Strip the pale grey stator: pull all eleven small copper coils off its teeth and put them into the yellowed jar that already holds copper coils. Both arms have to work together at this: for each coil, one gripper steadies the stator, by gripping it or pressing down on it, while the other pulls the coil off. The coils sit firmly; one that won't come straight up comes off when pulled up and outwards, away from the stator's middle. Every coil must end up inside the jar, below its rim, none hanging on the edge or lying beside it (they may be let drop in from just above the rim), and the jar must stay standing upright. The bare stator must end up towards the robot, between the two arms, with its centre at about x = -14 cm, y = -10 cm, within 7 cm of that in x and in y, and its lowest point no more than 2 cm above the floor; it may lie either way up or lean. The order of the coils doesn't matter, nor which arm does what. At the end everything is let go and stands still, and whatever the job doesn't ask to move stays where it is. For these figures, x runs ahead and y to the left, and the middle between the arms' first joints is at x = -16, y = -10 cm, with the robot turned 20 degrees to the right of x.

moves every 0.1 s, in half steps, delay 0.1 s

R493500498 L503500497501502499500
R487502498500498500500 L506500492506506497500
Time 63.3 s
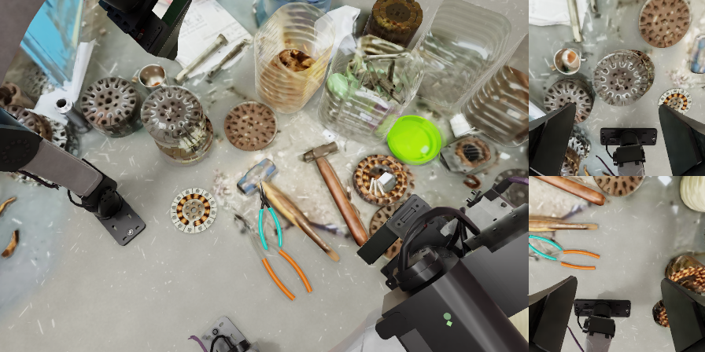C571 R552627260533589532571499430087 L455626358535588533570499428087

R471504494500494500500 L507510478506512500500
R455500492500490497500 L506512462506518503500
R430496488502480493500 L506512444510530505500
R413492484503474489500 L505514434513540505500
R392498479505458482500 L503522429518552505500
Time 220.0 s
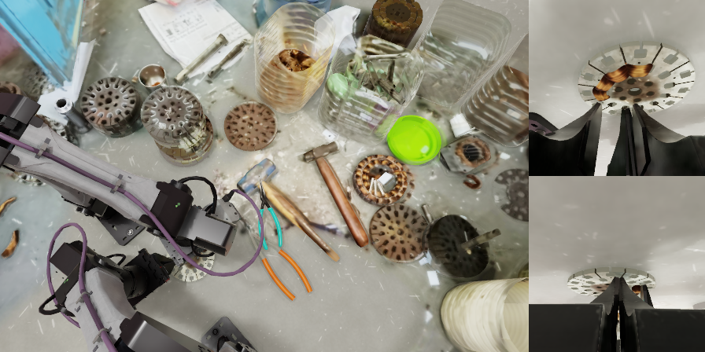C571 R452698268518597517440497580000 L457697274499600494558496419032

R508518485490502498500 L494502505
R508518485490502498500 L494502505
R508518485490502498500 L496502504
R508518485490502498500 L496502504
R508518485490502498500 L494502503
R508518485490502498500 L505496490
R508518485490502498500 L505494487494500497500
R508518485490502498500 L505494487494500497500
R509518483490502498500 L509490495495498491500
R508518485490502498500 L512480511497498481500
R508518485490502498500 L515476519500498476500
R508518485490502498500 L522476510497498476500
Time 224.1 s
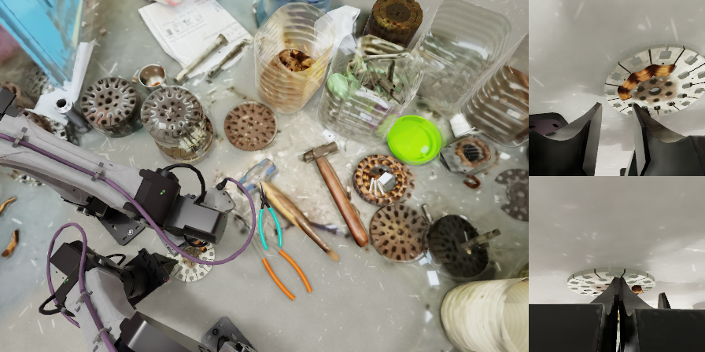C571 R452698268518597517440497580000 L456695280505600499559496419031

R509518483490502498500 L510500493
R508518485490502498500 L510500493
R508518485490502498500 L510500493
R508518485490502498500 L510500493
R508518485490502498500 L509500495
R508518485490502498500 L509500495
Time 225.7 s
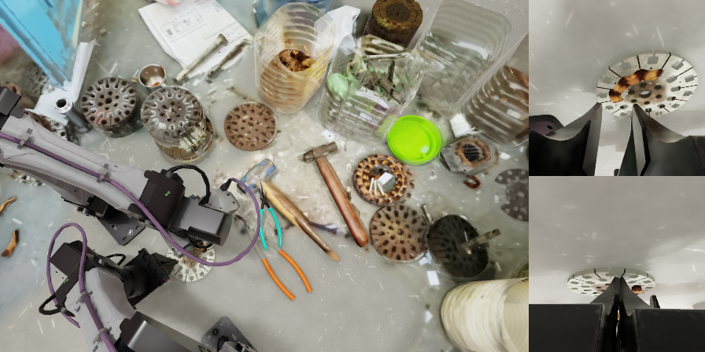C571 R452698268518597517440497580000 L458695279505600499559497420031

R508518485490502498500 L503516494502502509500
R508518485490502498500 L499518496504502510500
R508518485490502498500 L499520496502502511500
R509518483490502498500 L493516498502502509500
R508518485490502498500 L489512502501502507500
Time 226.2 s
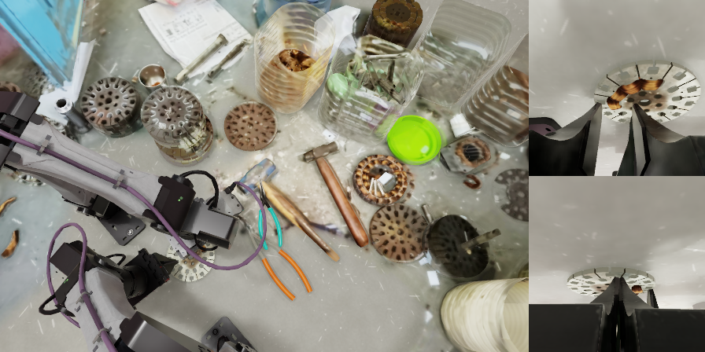C571 R452698268518597517440497580000 L459697279499600501559501420031

R508518485490502498500 L490508501
R509518483490502498500 L490508501
R508518485490502498500 L489508499
R508518485490502498500 L489508499
R509518483490502498500 L489508499
R508518485490502498500 L489508499
R508518485490502498500 L489508499
R508518485490502498500 L490508501
R508518485490502498500 L490508501
R508518485490502498500 L490508501
R508518485490502498500 L490508501
R508518485490502498500 L490508501
R508518485490502498500 L490508501
R508518485490502498500 L491506502
R508518485490502498500 L493506501
R508518485490502498500 L493506501
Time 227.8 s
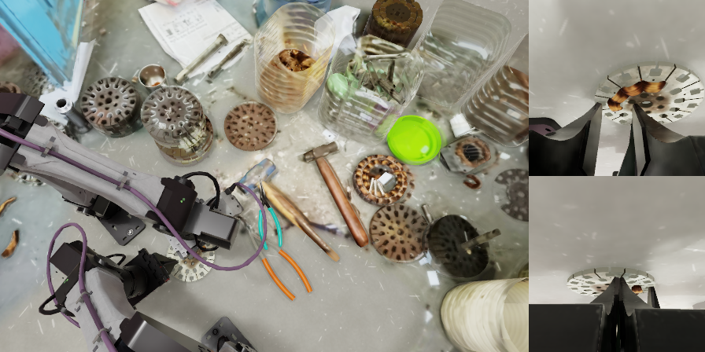C571 R452698268518597517440497580000 L458697279499600500559501420031

R508518485490502498500 L493506501
R508518485490502498500 L493504501
R508518485490502498500 L493504501
R508518485490502498500 L493504501
R508518485490502498500 L493504501
R508518485490502498500 L493504501
R508518485490502498500 L493504501
R508518485490502498500 L493504501
R508518485490502498500 L493504501503500503469
R509518483490502498500 L494504503503500503469
R508518485490502498500 L493504504503500503484
R508518485490500498500 L496504501501500501490
R508518485490500498500 L496504501501500501490
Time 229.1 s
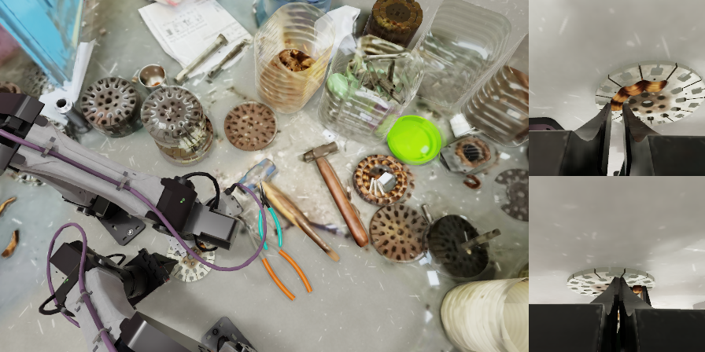C571 R452698268518597517440497580000 L458697279498600500559501419011

R508518485490500498500 L496504501501500501490
R508518485490502498500 L496498501
R508518485490502498500 L496492504
R508518485490500498500 L494482505
R508518485490500498500 L491472508
R509518483490502498500 L488462514499498493490
R508518485490502498500 L484450518499498484490
R508518485490502498500 L485434522494494470490
R508518485490500498500 L487426525492492461490
R508518485490500498500 L500418533490488447490
R508518485490502498500 L508412539489484437490
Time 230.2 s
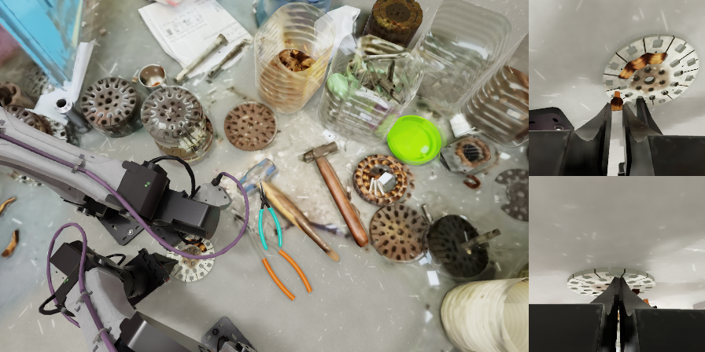C571 R452698268518597517440497580000 L455688281518598495559485421011

R509518483490500498500 L520390552491478425490
R508518485490500498500 L530372562494474413490
R508518485490502498500 L539352591507468413490
R508518485490502498500 L543342613518462416490
R508518485490500498500 L554344640534462442490
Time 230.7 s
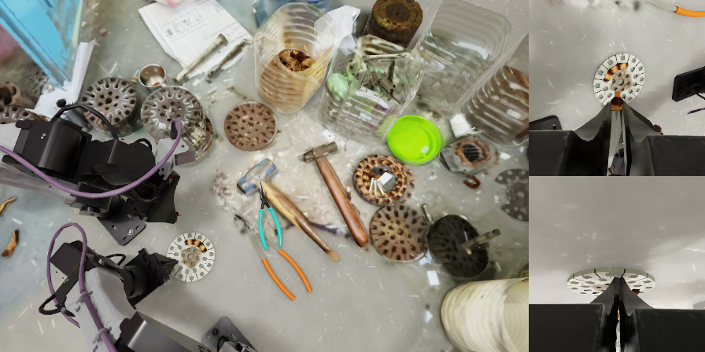C571 R452698268518597517440497580000 L459668294564576500557452434011

R508518485490500498500 L569342653544464462490
R508518485490502498500 L584346667550478481490
R508518485490502498500 L594358674554488491490
R508518485490500498500 L602368683558498496490
R508518485490502498500 L607370684560508497490
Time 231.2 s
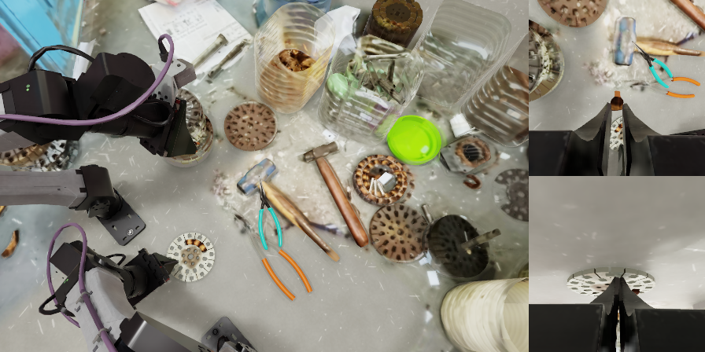C571 R452698268518597517440497580000 L472650324561574529570467437011

R508518485490500498500 L613382687560516497490
R508518485490500498500 L617388691560518497490
R508518485490500498500 L623406689555520498490
R508518485490502498500 L627416685552520498490
R508518485490502498500 L625430673546514494490
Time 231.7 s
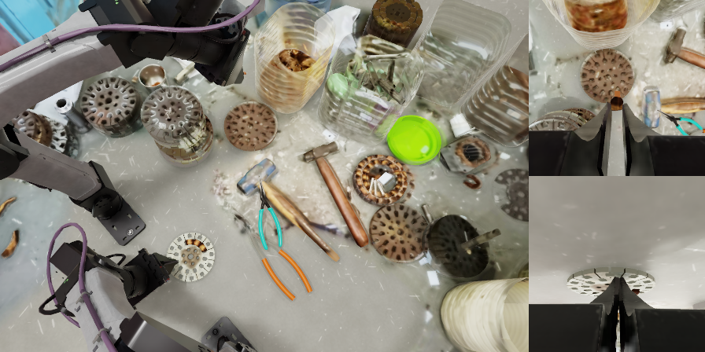C571 R452698268518597517440497580000 L495643357555574539565491425011

R508518485490500498500 L620440662539510489490
R508518485490500498500 L606446641532504485490
R508518485490502498500 L596448626529500482490
R508518485490502498500 L577448603525498480490
R508518485490500498500 L565446590524496478490
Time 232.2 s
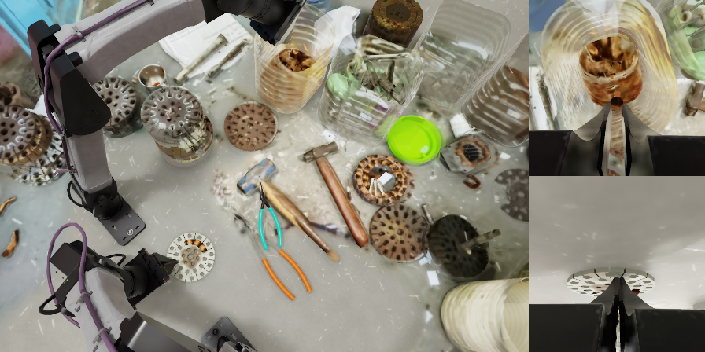C571 R452698268518597517440497580000 L516646379556572542560499420011

R508518485490500498500 L547442573521496478490
R508518485490502498500 L537440564519496480490
R508518485490502498500 L505452538511494488490
R508518485490500498500 L482464516503494497490
R508518485490500498500 L478464512503494497490
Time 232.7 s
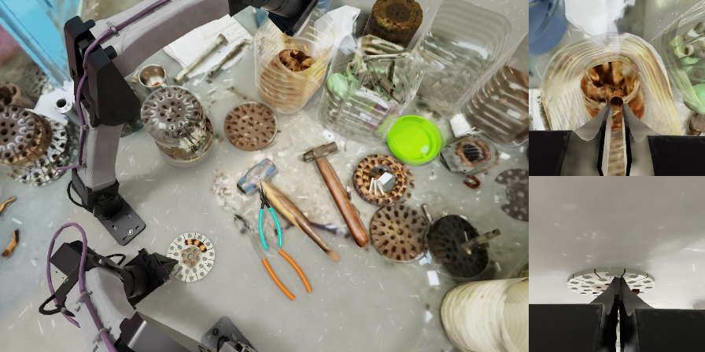C571 R452698268518597517440497580000 L521648384557571543560500420011

R508518485490500498500 L481462515504494496490
R509518483490500498500 L489454521509494492490
R508518485490502498500 L492452524509494489490
R508518485490500498500 L493450525509494489490
R508518485490500498500 L493450525509494489490
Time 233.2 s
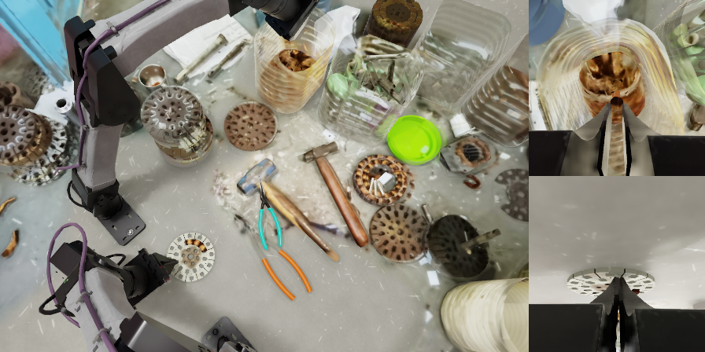C571 R452698268518597517440497580000 L520649383554573541560500420011

R508518485490502498500 L495450524509494489490
R508518485490502498500 L496448525511494488490
R508518485490500498500 L496448525511494488490
R508518485490500498500 L496448525511494488490
R508518485490502498500 L496448525511494488490
R508518485490500498500 L496448525511494488490
R508518485490500498500 L496448525511494488490
R509518483490502498500 L497448524511496488490
